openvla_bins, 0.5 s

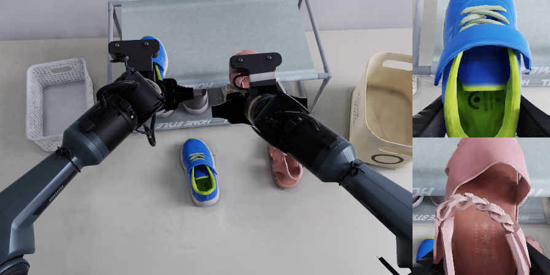R 87 -68 706, -4 -20 98, 100 -9 3, 55. L -108 -84 705, -7 -16 98, 100 -6 6, 56. Camera 855, 0 -43 -90

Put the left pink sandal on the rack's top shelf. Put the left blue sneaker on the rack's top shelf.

124 86 143 131 128 128 41 123 87 150 129 129 130 39
